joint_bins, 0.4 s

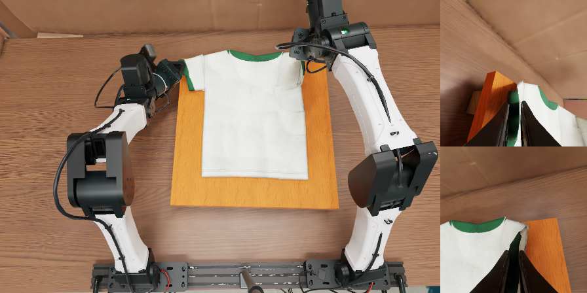R joints 11 122 120 -56 4 22, 536 -161 218, 58 4 -81, -15 -98 -15, 12. L joints 0 121 74 16 29 -48, 560 167 117, 75 -49 -44, 10 -58 81, 11. Camera 45 32 888, 33 3 -94, -2 -100 -4

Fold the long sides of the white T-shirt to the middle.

156 139 150 109 162 138 0 132 124 113 150 145 108 0
